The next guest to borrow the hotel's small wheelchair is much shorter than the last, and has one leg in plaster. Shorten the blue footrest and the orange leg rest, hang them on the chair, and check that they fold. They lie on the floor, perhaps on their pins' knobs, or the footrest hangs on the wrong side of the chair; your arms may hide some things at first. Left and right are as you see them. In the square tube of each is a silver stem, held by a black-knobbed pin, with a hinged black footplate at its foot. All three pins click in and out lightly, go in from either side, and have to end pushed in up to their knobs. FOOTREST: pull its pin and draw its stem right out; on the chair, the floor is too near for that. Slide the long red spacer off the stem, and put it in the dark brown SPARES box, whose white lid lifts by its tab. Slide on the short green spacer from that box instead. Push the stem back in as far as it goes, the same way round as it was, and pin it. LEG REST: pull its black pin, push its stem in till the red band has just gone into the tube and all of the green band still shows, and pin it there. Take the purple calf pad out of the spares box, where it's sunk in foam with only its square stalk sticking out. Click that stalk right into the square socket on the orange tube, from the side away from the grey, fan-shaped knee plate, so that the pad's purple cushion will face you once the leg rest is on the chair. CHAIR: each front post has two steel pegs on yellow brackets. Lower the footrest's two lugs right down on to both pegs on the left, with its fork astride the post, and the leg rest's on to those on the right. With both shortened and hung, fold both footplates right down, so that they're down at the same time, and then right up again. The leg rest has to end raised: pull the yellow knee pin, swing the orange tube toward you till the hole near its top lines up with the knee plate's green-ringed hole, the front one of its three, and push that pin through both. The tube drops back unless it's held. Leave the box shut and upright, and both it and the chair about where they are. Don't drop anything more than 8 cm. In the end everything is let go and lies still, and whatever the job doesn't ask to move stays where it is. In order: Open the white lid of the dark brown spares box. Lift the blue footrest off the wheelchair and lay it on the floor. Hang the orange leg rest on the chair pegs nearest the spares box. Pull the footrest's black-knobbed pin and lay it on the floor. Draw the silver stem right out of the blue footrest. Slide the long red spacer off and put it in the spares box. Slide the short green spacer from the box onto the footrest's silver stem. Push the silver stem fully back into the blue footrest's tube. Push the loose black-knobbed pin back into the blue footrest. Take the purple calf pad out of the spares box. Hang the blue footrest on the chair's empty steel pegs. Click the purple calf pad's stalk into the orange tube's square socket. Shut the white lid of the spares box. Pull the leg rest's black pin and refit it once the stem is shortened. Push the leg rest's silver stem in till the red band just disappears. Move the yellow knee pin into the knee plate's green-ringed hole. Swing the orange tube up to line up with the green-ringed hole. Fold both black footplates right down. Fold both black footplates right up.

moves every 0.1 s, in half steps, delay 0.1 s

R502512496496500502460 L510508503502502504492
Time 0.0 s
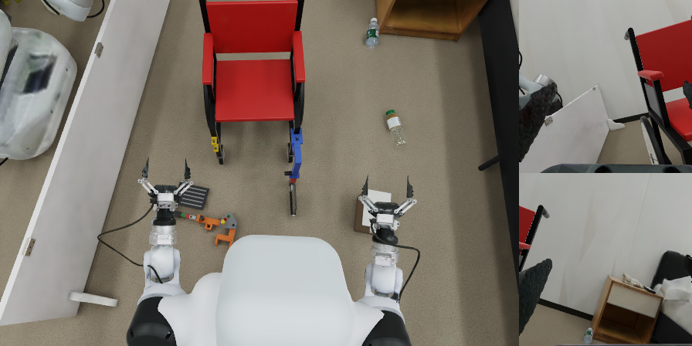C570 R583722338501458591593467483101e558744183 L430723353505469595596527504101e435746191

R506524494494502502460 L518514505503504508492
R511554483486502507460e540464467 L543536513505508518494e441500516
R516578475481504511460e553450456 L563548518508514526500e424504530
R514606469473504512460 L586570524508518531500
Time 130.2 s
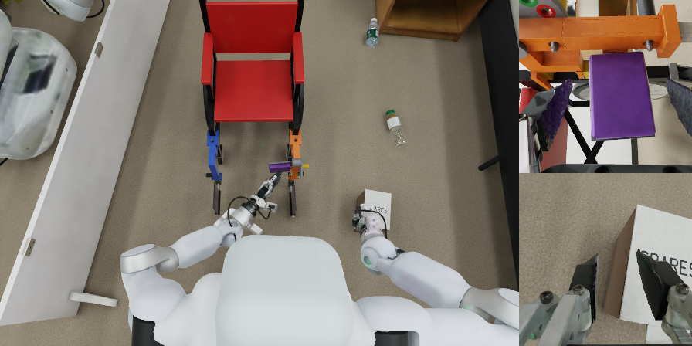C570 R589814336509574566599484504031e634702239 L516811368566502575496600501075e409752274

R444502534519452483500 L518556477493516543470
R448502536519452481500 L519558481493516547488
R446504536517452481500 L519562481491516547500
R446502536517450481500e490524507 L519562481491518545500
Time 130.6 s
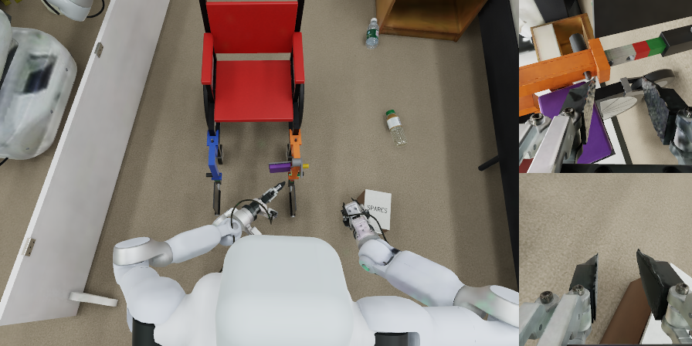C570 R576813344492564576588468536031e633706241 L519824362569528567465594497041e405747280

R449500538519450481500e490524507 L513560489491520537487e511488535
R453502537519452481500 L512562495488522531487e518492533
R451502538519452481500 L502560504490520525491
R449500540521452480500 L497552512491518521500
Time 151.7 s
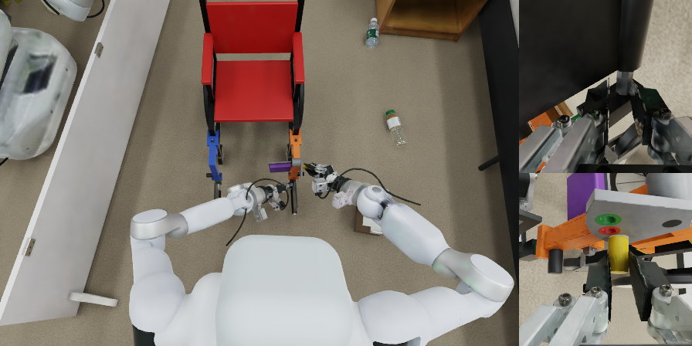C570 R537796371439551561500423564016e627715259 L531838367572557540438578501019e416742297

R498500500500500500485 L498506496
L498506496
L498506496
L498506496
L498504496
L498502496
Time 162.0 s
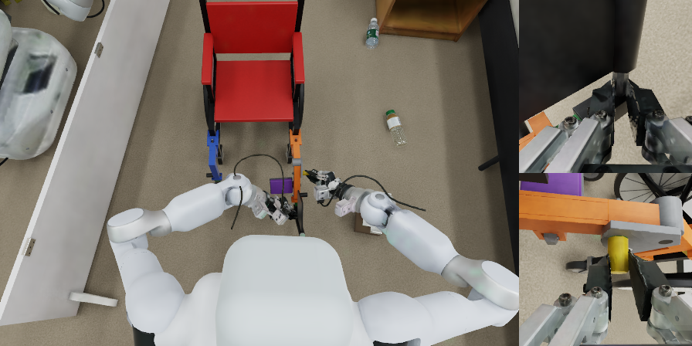C570 R537792363439552559497423564016e630710254 L532817327573567484439552440012e404736296

R481496493
R481496493
R481496493
R481496493
R481496493
R481496493
R481496493
R481496493
R481496493
R481496493
R481496493
R481496493
R481496493
R481496493
R481496493500498502519 L500500500500500500519
R481496493500498502519 L500500500500500500519
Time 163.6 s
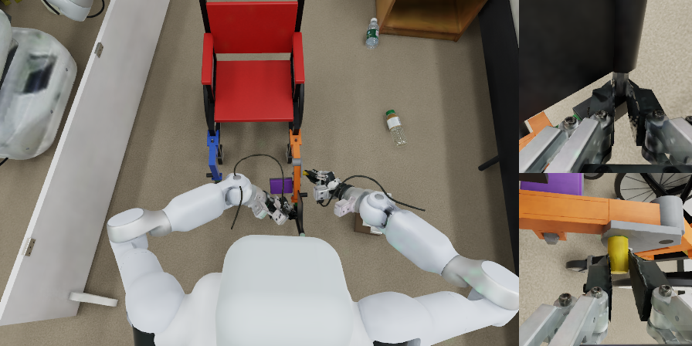C570 R537792363439552560497423564016e630710255 L532818327573567484439552440013e404736296

R483496493500498504516 L500500500500500500516
R498498500500498502505 L500500500500500500506
hold
R496498502
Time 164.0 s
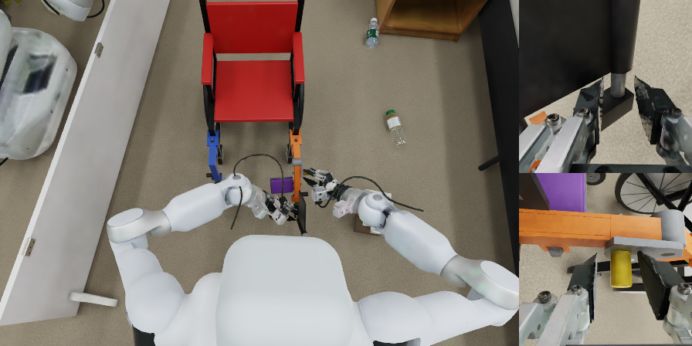C570 R535792362438552559496423564033e630711255 L532818327573567484439552440028e404736295

R496498502
R517480481498500500500 L474480502500498498500
R535462457496500498500 L446458506498496498500
R534458441475496494467 L414468498492482495472
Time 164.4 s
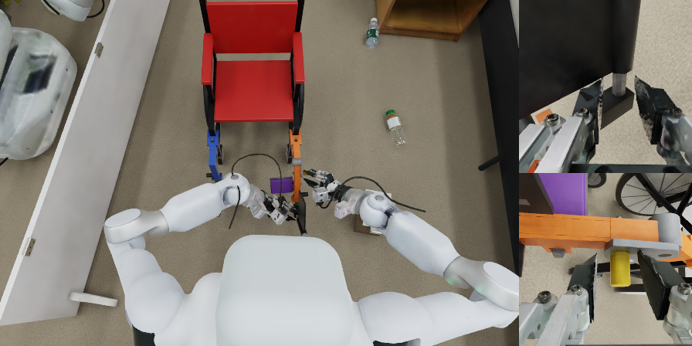C570 R536790360437552558496424565033e631708253 L529814327574565484440553439029e401735293

R518462437455494493467 L399488485485468491471
R506448445451492491478 L383510468477460490480
R506450445449492490500 L387506466477460488500
R504450446447492490500 L386504470479458487500e423458399
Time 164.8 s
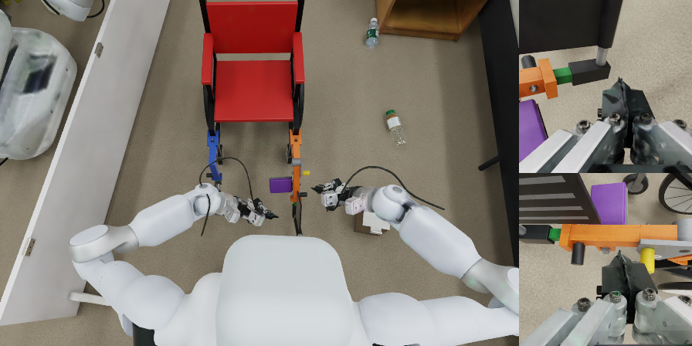C570 R540784344439572533489450586000e634699251 L510810325582557496462549422000e384728280

R504452448447490490500 L383508468477458490500e433452403
R503458458453492491500 L386508470477458488500
R506464466457494491500e483522547 L386506480477458488500
R504476478471498494500e486518535 L385510494477458490500
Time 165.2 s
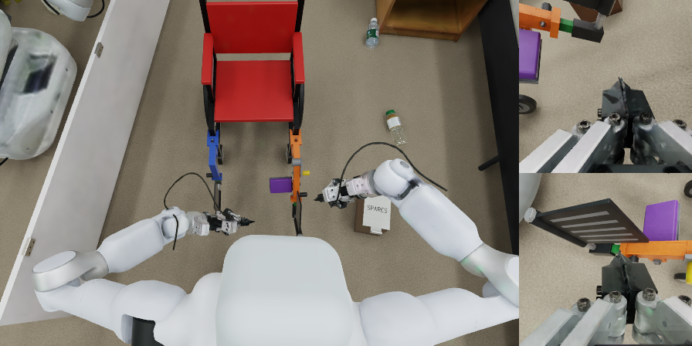C570 R541777331444583499480487597000e633699258 L488809322587548514494539408000e371718263

R500482494484500497500 L386510508477458490500
R504492498492500499500 L385510522477458490500
R500496504 L384512528477458490500
R502500504 L384512530477458490500e488472471
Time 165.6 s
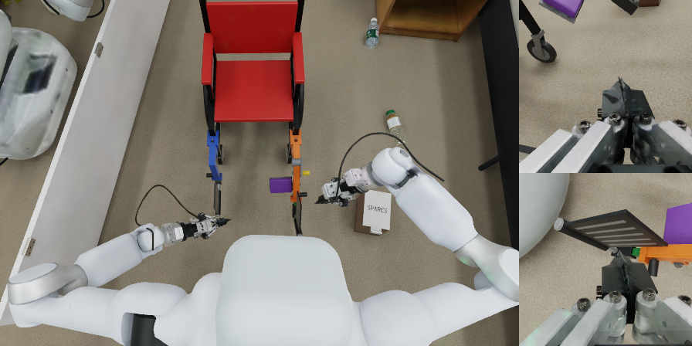C570 R541774328445583489478499598000e631701262 L468808325584542534526522406000e365708255

L384512528477460490500e490474473
Re502486504 L395512524479464489500
Re502484504 L405510523481468491500
R504498504 L435510511488478495500
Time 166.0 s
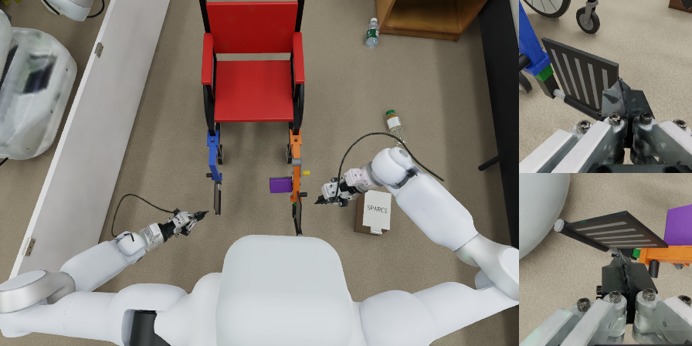C570 R541774328445583488478499598000e631700263 L447808333576540551554505416000e363704251

R504498504 L456508503492488499500
R502498504 L478508498496496500500
R502498504 L486508495
R502498504 L491508493
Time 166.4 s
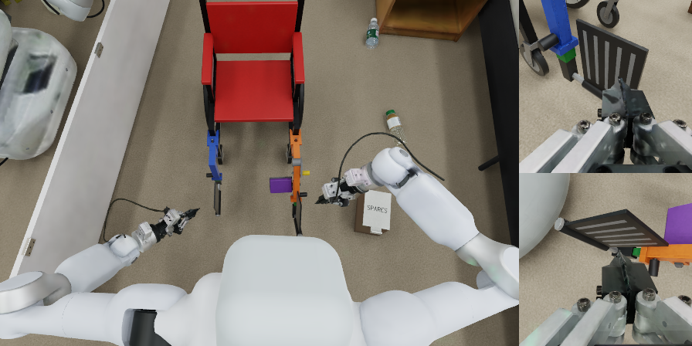C570 R541774328445583488478499598000e632699263 L441808335572540556561500421000e362702251

R502498504 L493506492
R502498504 L493506492
L496504494
L496504494
L496504494
L496504494
L496504494
L498504496
L498504496
L498502498
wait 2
R496506500 L504506502
R492512499 L510508505
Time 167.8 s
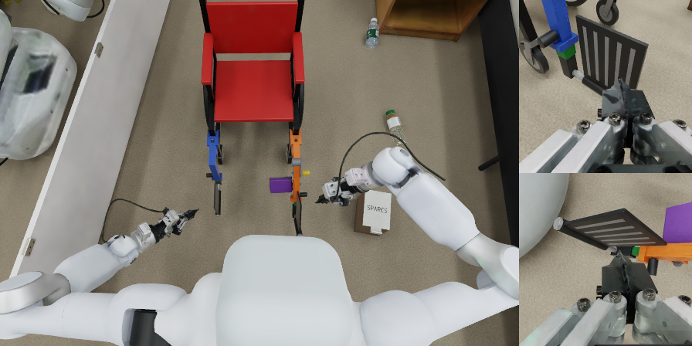C570 R541774329445583489478499598000e632699263 L440809334572541555561500421000e362701251

R481530493 L523516516
R473544488 L532520528
R465554484 L543524535
R461558487 L545526541
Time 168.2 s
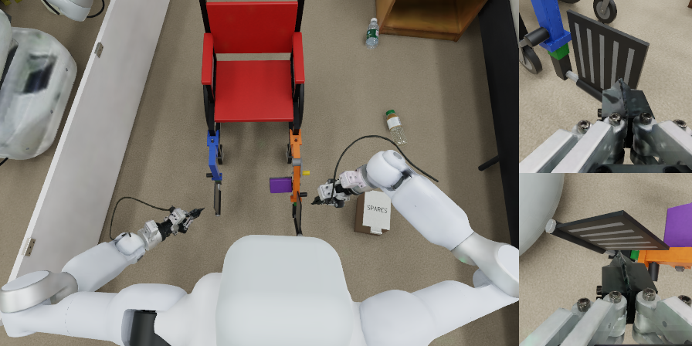C570 R538779329445583490479498598000e630701265 L445813337573542555560499420000e364707251

R455540487 L548518529
R451520487 L545508515e516534493
R447506490 L548502505e513528489
R447506488 L554502502
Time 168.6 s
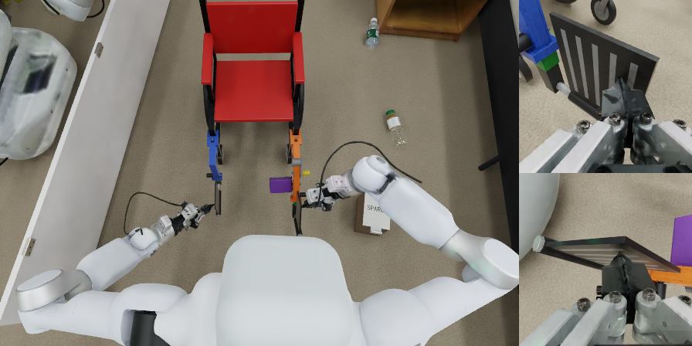C570 R529785328445583490479499598000e628706268 L454817341572542555560500420000e368716252

R451508485 L558510502
R457510483 L564518501
R458512479 L564532499
R460514477 L558542498
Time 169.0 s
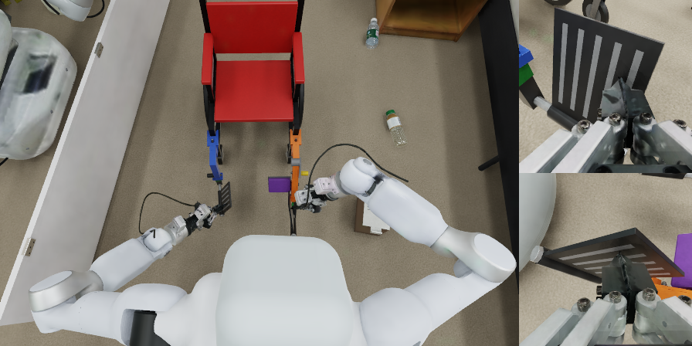C570 R521786327446583490480498598000e625709272 L466820342572541555561500421000e372723252

R462516475 L546552499
R462518473 L536556499
R464520471 L522552500
R468522468 L512546501
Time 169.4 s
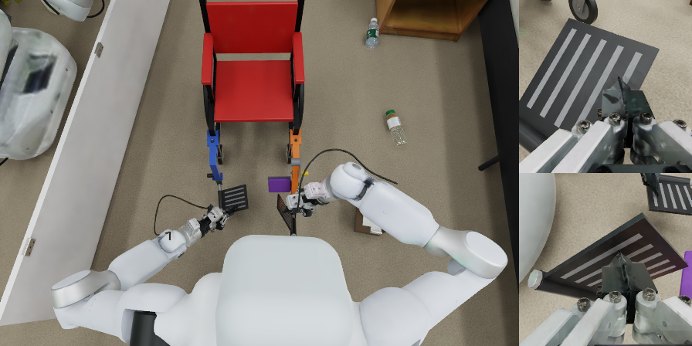C570 R515789325445583490480498598000e623712273 L475829342573541555561500420000e379733253

R471524466 L506542502
R471524466 L506540502e526530496
R475526464 L502532500e522522494
R477526462 L498524500
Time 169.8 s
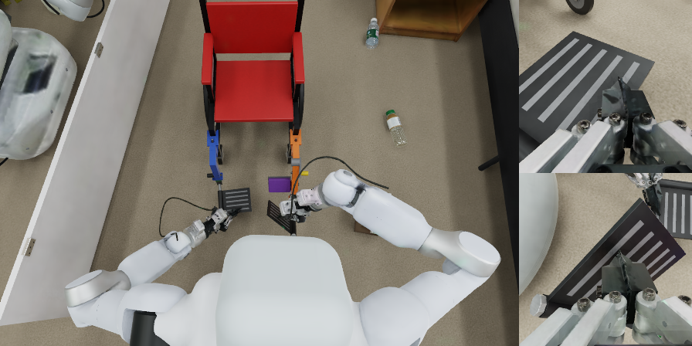C570 R510793321445583491480498598000e621715274 L478836342573541555560500420000e383738254

R481528461 L494516500
R483528461 L494512500
R485528461 L494496496
R487528461 L494480494
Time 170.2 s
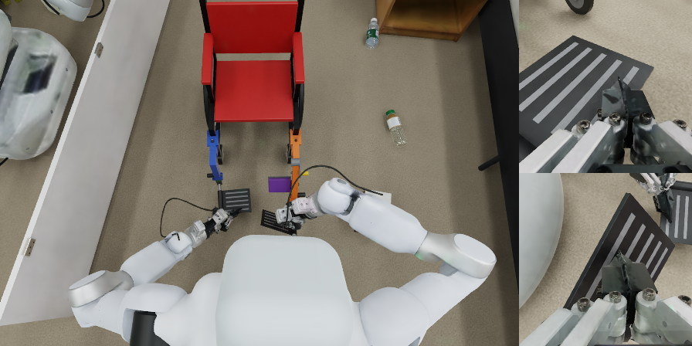C570 R507798316445583491479498598000e621717272 L478837342573540555560500420000e384739253

R492522467 L494482468
R494518472 L500490446
R497510480 L486512451
R497506486 L472522474
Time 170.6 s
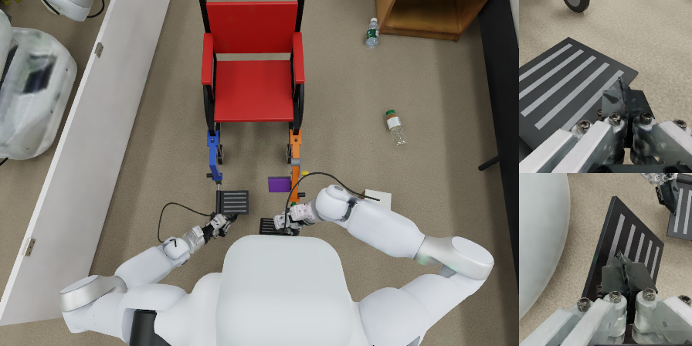C570 R506801312445583490479498598000e620719271 L476835335573541555561500420000e381736251

R498492496 L456528497
R498480506 L452532495
R499464486 L454534495e509510485
R500454466 L456532497e511514483
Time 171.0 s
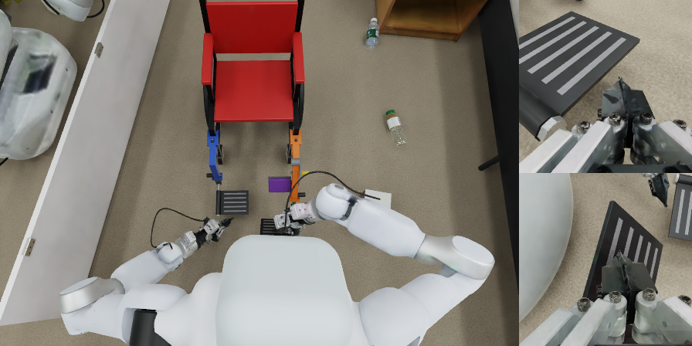C570 R506799312446583489479499598000e621718271 L469840333573541555560500420000e381736249

R515478451 L470520500
R529506456 L484508503
R537524461
R535524463
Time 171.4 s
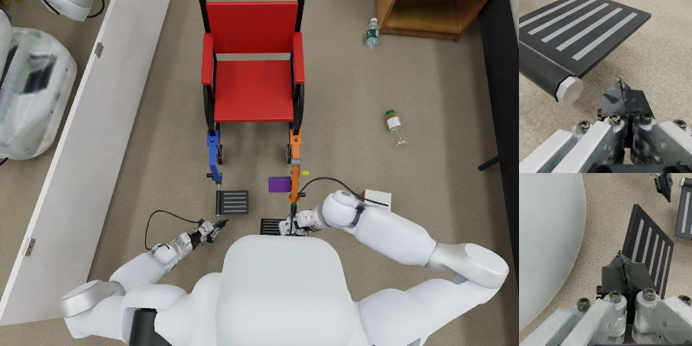C570 R510796305445583490479498598000e625714266 L464844332572542555560500420000e382738248

R524518474
R515512481
R503506488 Le505506488
R501504492 Le505506488
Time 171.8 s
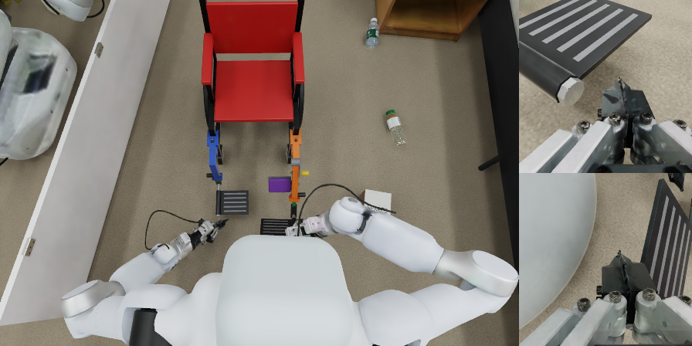C570 R515799302445583490479498598000e628712261 L464843332573541555560500420000e382738247

R497502492
R498502494
R500502494
R500502494
R498502494
R498502494
R498502494
R498502494
R498502494
R498500494
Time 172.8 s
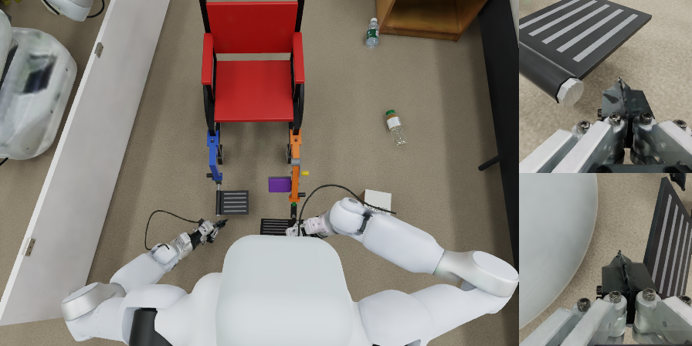C570 R515799301445583489479499598000e628711261 L464843332572541555561500420000e383739246

hold
hold
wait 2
R488516499 L517510513
R474532500500502498500 L534520528
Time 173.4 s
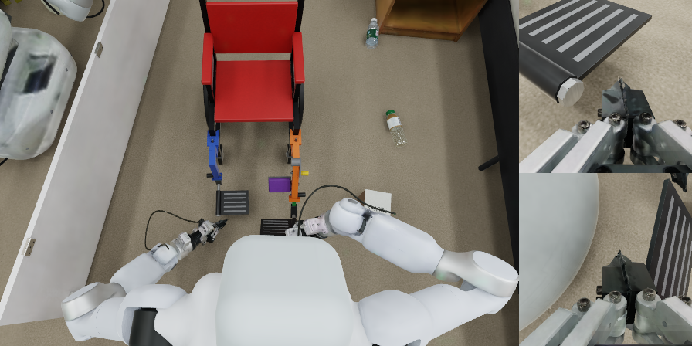C570 R514800301445583489479499598000e627712262 L464844333572542555561500420000e384739246

R466542498 L547522537
R466542496 L543524535
R468542498 L540524533
R468542498500502500500 L540522533
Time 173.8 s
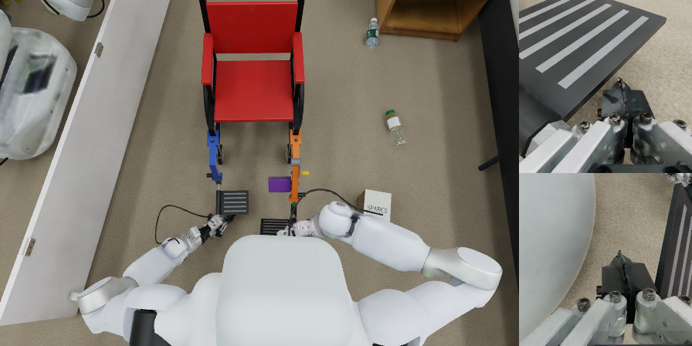C570 R508807301446583490479499598000e623719265 L473848339573541555560500420000e390745250

R468540500 L532486528
R470540500 L522448526502494502500e487490483
R477518510 L520418527502482502500e471480462
R487502517 L524410524498474500500
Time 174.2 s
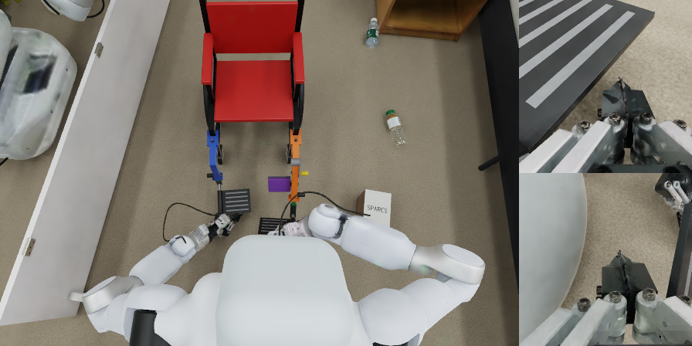C570 R500812302444583491479497598000e618724268 L478848340570545555562499422000e392746249

R494488529 L515414511494466498500
R491480541 L503414512494458500500
R491472549 L496418506492454501500
R492468551 L492422505490456501500
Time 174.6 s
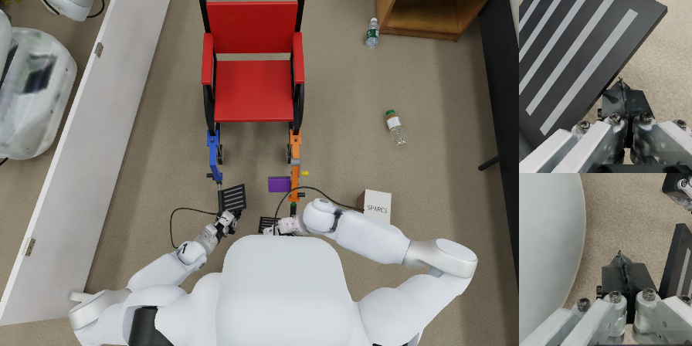C570 R498810304446583487479501598000e616726272 L478836340552552568581497441000e387743239

R496466552504504502500 L482428507488456503500
R498466552504504502500 L477432510490454503500e528516448
R510462551 L471438510490454503500e542524447
R518456551506502500500 L464446507488454503500
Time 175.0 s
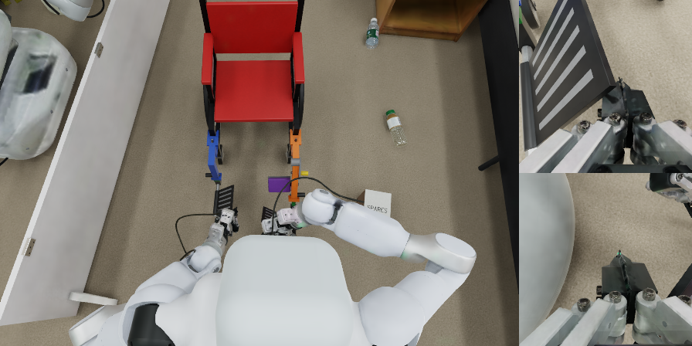C570 R496804309445583487479501598000e615724275 L473825340526561575595496470000e391744230

R528452548506502500500 L454454507488454503500
R531450546 L450462506488454503500
R537454545 L446472504488456505500
R541460545 L446474504490458503500
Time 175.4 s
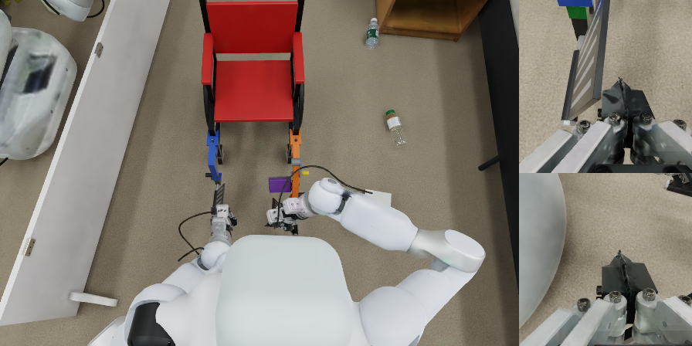C570 R501795315445583488479500598000e617720276 L463818341498569573600499503000e401749223

R545464547 L454482503494474502500
R548468549 L462490503498488502500
R551474544 L466498500
R553478540 L468500500
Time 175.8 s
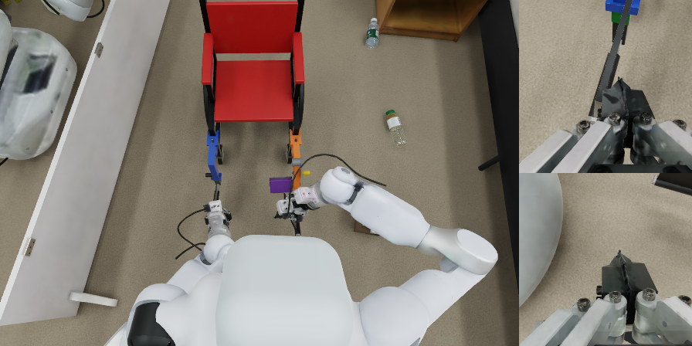C570 R509789321445583488479500598000e621715275 L454815341486571569598501519000e407752221

R555482534 L480500499
R550482524 L492498499
R541490517 L506498500e495502512
R535494514 L518498501e501506516
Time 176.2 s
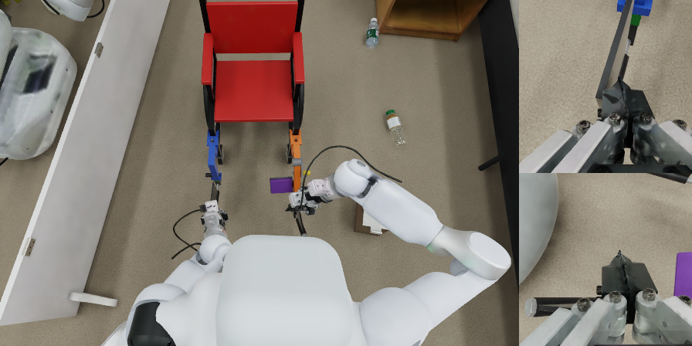C570 R518786326445583490480499598000e624710272 L452815341486571569598501519000e406751220

R529496508 L528498500
R529498508 L530500498
R527498506 L522476476
R529498506 L517450455
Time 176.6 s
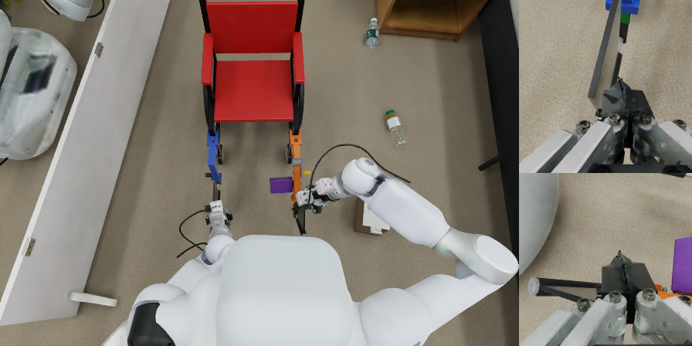C570 R523785326445583490480498598000e626708270 L456814340485571569598501520000e407752222

R523500506 L518442447
R517504507 L517446453
R501504508 L512462467e483486489
R488504507 L508476477e484490499
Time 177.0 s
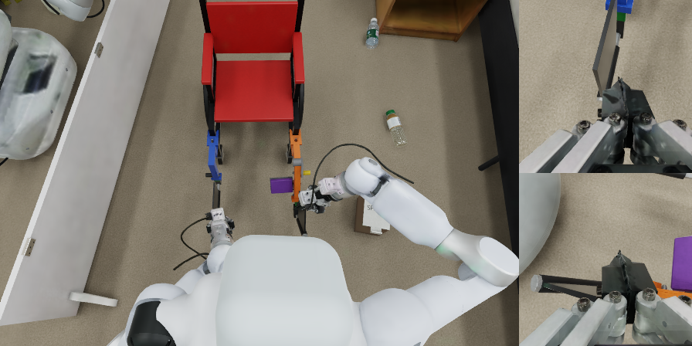C570 R524784326444582489479498598000e627708270 L458804331485571569598501520000e406750216

R478502508 L503488492
R472498504 L504494496
R498468506e500502500
R529440510e513482487
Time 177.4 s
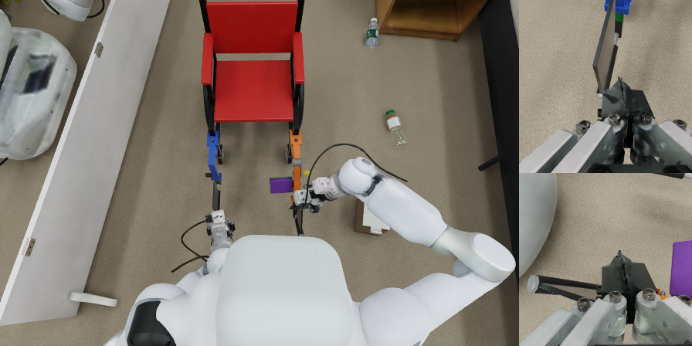C570 R521784327445583489480499598000e625709271 L459802330485571569598501520000e404749216

R541432517
R537438513
R525456510
R519470509
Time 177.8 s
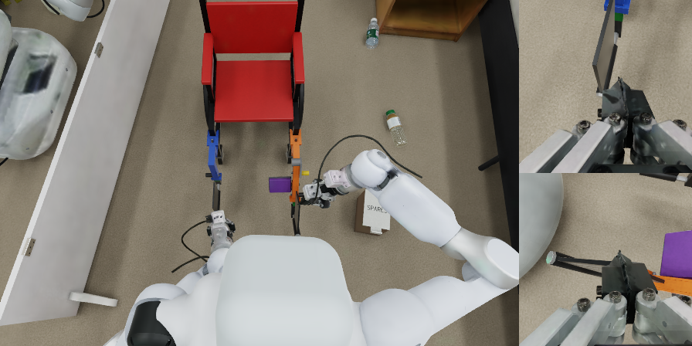C570 R527773328445583490480499598000e628705269 L459802329485571569598501520000e404749216

R508486505
R504492504
R500496502
R500496504
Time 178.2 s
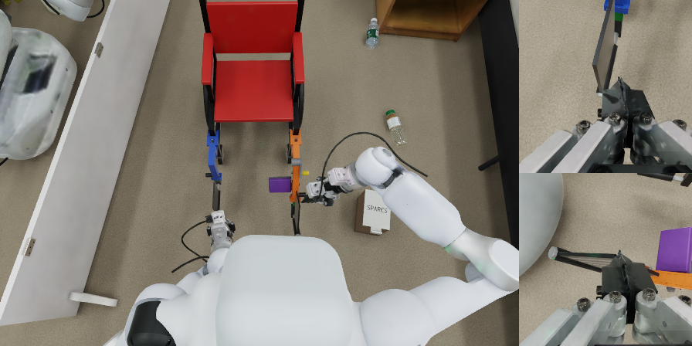C570 R529771329445583490480499598000e629703268 L459802329485571569598501520000e404749216

R500496504
R500496504
R500496504
R500496504
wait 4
R510496497500500500540 L490500501500500500540
R518492495500500500540 L482498503500500500540
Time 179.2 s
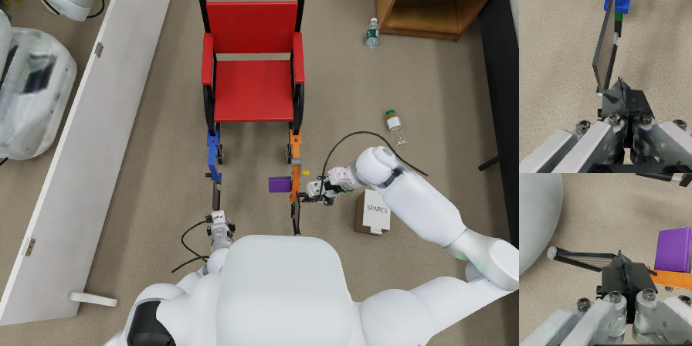C570 R529770329445583490480498598004e629703267 L459802329486571569598501520003e403748216

R543482489500502500540 L458492507500500500540
R559474484500500500540 L440486508500500500540
R581468480500502498540 L418482508500498500540
R586464476500502498529 L412480508502498500531
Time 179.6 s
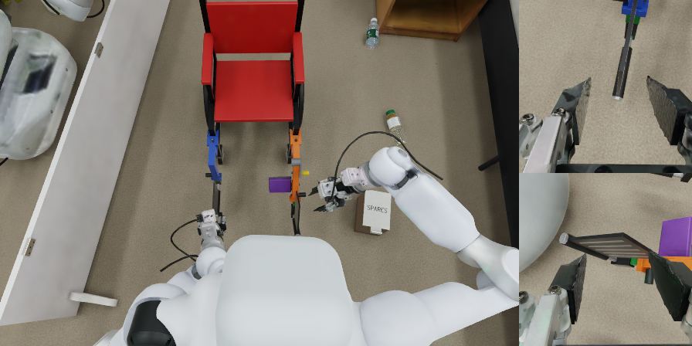C570 R538766326445583490480499598058e632698261 L450801330486572568598501520057e397743215

R585464480500502498514 L417480510502500502516
R573468483 L426484509500500500505
R551478488 L448486508
R534488494 L466490504
